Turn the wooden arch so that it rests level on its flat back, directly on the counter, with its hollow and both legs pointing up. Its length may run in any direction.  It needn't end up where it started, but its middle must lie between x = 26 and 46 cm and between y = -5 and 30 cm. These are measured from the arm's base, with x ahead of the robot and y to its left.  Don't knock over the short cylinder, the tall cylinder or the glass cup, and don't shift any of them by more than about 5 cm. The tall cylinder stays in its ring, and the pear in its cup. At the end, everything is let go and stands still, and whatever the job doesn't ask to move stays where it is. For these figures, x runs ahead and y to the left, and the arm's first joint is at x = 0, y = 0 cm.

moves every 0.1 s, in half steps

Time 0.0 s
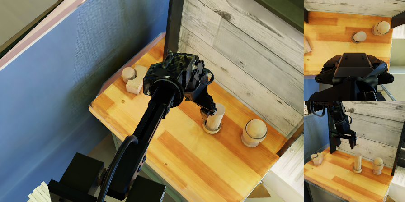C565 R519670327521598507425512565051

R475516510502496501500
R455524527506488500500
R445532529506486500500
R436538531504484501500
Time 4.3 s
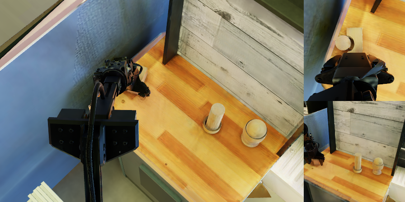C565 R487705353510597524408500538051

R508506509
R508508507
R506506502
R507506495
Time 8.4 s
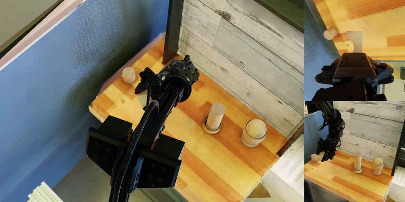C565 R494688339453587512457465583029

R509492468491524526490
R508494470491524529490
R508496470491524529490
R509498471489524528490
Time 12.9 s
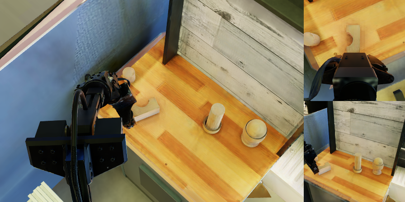C565 R485699336523597507460503592050

R517516504
R520520504
R519514503
R516512500501502498500
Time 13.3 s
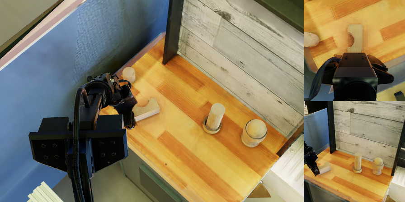C565 R486703337523597508459502591050

R514512502
R513516501
R511516499
R513514501
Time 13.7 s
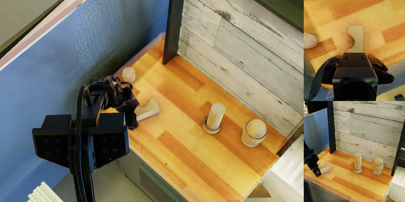C565 R487705337523597508458502591050

R513508501
R510502501
R508500499
R507500501
R507500501
R508500499
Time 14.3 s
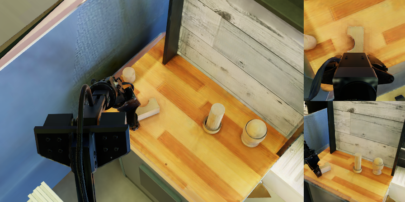C565 R487706337523597508459502591050

R506498500
R503500500
hold
hold
R501500498500500500460
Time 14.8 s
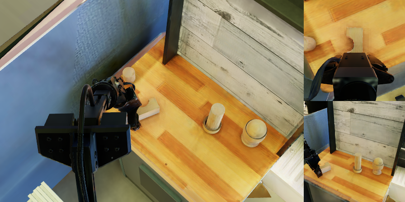C565 R488706337523597508459502591050

R503500500500502500460
R500500500500500500464
R500500500500500500472
R500500500500500500472
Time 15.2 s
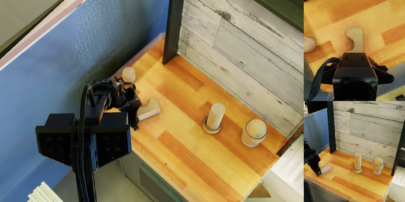C565 R488706337523597508460502591029

R500500500500500500472
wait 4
R500500500500500500514
R500500500500500500514
R500500500500500500511
hold
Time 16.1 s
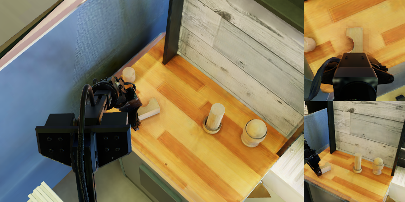C565 R488706337523597508460502591041

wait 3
R506500502
R512500505
R513500506
R512500505
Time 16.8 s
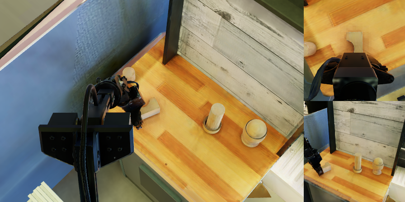C565 R490706338523597509461501592041

R506500502
hold
hold
hold
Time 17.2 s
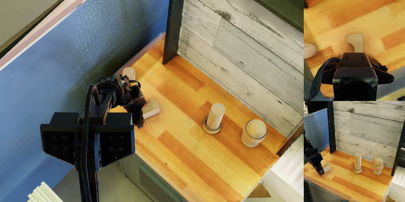C565 R490706339524597509461501592041

R501502498498500499460
R500500500500500500460
R499500502500500500472
R500500500500500500472
R500500500500500500472
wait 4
R500486500
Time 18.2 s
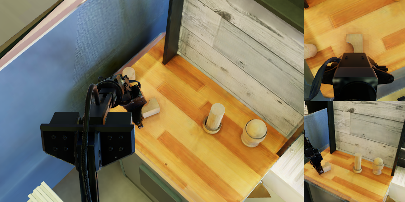C565 R491706339524597509461501592029

R500474500
R500474497501506514490
R498480496504516530490
R504478498505520531490
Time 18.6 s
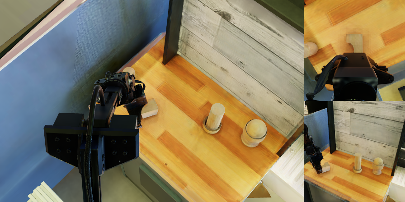C565 R489704338511599507466497594029

R510478495505520531490
R508480491505518534490
R508480491504518532490
R509482487502520531490
